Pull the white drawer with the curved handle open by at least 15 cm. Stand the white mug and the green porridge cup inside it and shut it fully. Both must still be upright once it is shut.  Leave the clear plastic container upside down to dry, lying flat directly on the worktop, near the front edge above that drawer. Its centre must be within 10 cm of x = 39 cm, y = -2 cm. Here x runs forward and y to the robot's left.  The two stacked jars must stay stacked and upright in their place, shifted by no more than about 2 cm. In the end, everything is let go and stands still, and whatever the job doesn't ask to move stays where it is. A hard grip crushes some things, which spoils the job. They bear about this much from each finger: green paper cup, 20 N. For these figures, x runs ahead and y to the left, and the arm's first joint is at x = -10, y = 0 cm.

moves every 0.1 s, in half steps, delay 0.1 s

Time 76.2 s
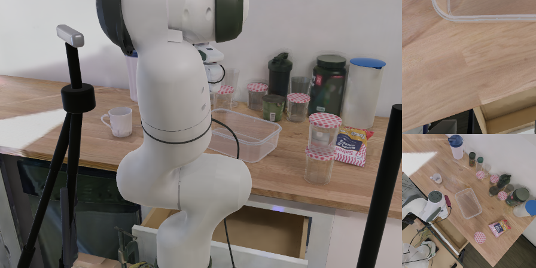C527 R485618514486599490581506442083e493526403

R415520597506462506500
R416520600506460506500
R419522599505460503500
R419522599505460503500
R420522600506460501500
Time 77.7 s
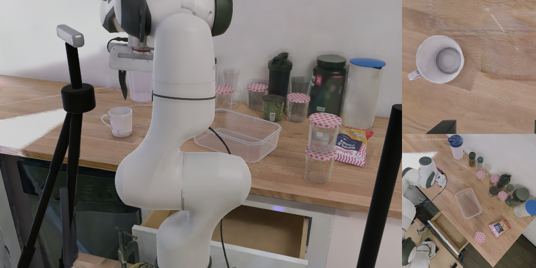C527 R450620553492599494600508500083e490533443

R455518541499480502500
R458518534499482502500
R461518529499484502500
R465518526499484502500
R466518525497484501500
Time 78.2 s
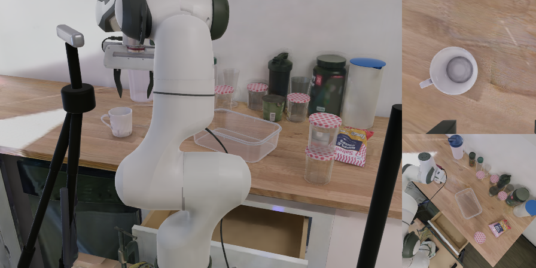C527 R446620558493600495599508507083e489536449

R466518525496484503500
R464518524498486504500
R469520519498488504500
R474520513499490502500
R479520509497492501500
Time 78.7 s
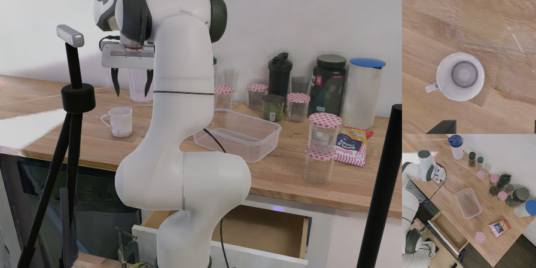C527 R443620561493600495599508511083e488538452

R478518506497492501500
R478518506496492503500
R478518506498492504500
R478518506498492504500
R478518506498492504500
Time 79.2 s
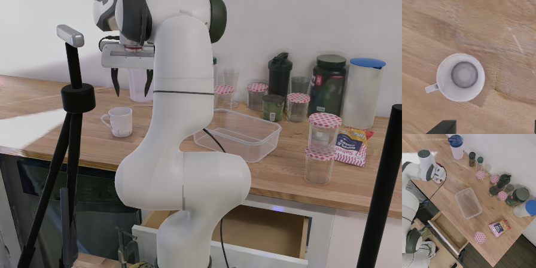C527 R443620561493600494599507512083e488538453

R478518506498494504500
R478518506498494504500
R478518506498494504500
R478518506498494504500
R478518506498494504500
R481516506498494504500
R485512506
R491506504
R495502504
R496498503
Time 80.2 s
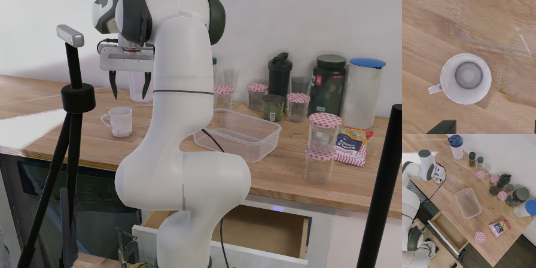C527 R441622561493599493599508514083e488539454

R496498503
R496498500
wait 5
R496518523500500500460
R495536547500500500460
R495544559500500500474
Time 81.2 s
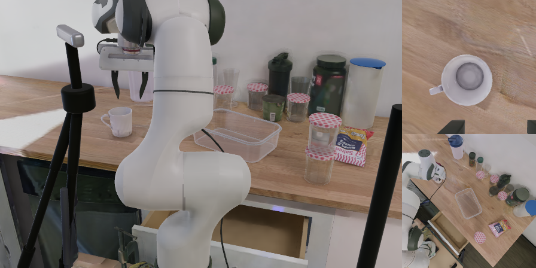C527 R441623563492599493599509514047e488541457

R497562564500500500493
R499568561
R499568556
R499546543
R500538530505500496500
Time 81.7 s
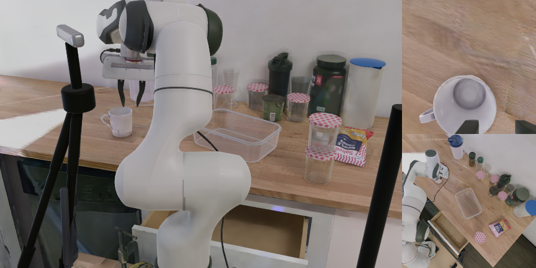C527 R440635571491599491598511514041e487548465

R500532521506500497500
R501530514506500497500
R503530511506500497500
R507530508505500496500
R508528507505500496500
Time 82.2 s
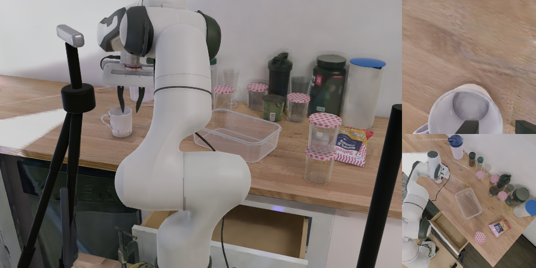C527 R438640572490599491598511514041e486551468

R509526505505500496500
R508526502505500496500
R508526502505500496500
R509520500506500494500
R511514501506500494500
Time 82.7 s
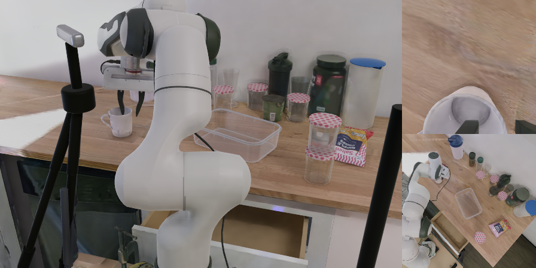C527 R438644573490599491598511514041e486552469

R511510501507500495500
R511506501506502497500
R512506500505502496500
R512506500505502496500
R510506499505502496500
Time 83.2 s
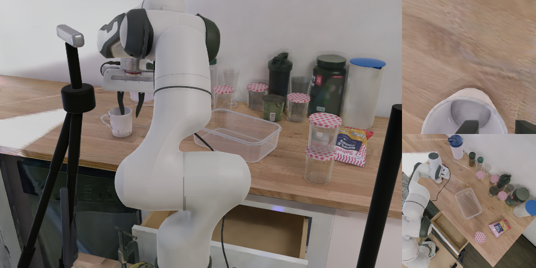C527 R438644573490599491598511514041e486552469

R510506499505502496500
R510506499505502496500
R510506499505502496500
R510506499505502496500
R511504497
R507500495
R506494494
R506492494
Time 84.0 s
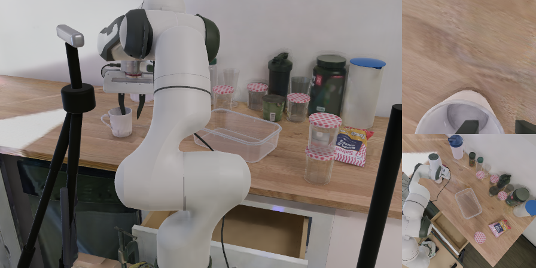C527 R438646574491599493598510515041e486552469

R506490494
R506492494
R506492494
R504492493
R504492493
R504492493
R506492494
R506492494
R505492496
R503494495
R502498496
R501500498
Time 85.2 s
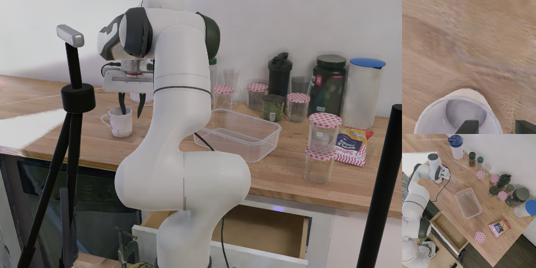C527 R439645573492599493599509514041e486551468

hold
hold
hold
R497500501500500500460
R497500501500500500460
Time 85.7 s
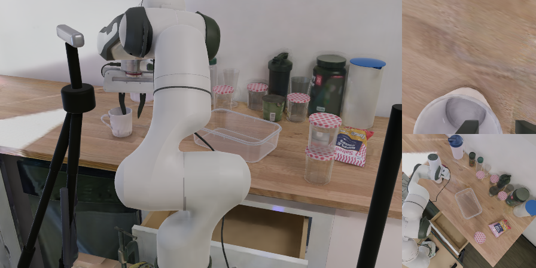C527 R439645573492599493599509514024e486551468

R497500501500500500477
R500500500500500500495
R500502500500500500494
R500502500500500500494
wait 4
R504462497
R507422495
R511382492
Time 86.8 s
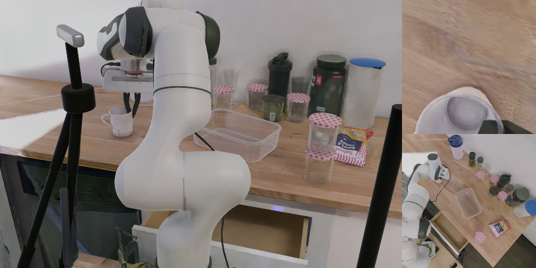C527 R439643573492600494599508514007e486550467

R513354489
R509380491
R504422493
R497462496495500504494
R496486500493500505494
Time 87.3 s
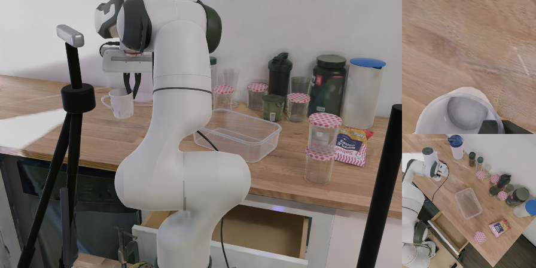C527 R441626572494600496599506514007e486545462

R496492500493500505494
R495490502493500505494
R495490502494500506494
R494490503494500506494
R494490503494500506494
R494490503494500506494
R494490503494500506494
R494490503494500506494
R493490505494500506494
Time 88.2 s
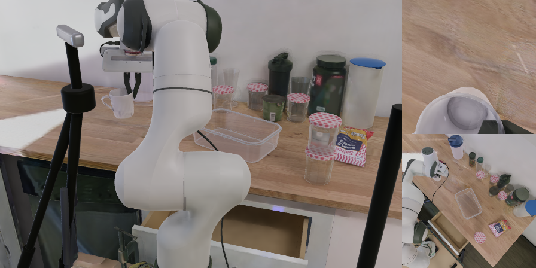C527 R442626571494600495599506514007e486545462

R493490505497498505494
R492494507
R491496504
R492498502
R493498501
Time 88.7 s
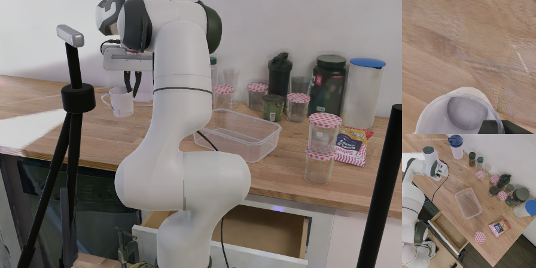C527 R442625571493600494599508513007e487545462

R495496502
R495496502
R515490481499502502494
R537484461497504501494
R558478440497508501494
R554478438498506499494
R559474425498506499494
R558474418501506498494
R565474410501508498494
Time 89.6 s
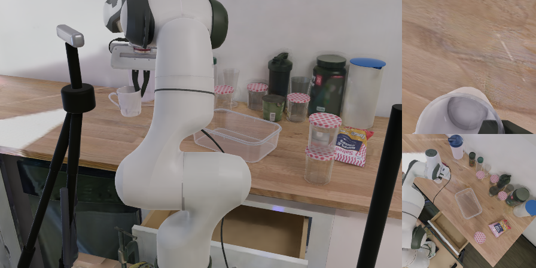C527 R451622565493599492599508507007e490540456

R556480423503506499494
R558482422503506499494
R561484422504508500494
R567486418505508498494
R556488430505506498494
